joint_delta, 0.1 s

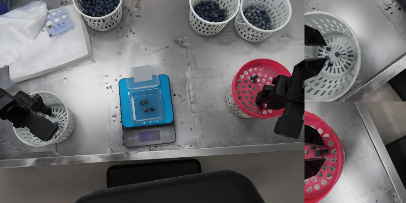R joints -59 -83 83 -113 31 -29 61, 297 -354 161, 0 1 -100, 42 91 1, 23. L joints -41 81 -72 -119 -24 5 -63, 306 336 126, 1 0 -100, -79 61 -1, 22. Camera 158 2 919, 21 -1 -98, -7 -100 0

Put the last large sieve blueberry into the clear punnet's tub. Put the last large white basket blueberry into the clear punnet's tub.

R500500500500500500500501 L533451476562497552543501
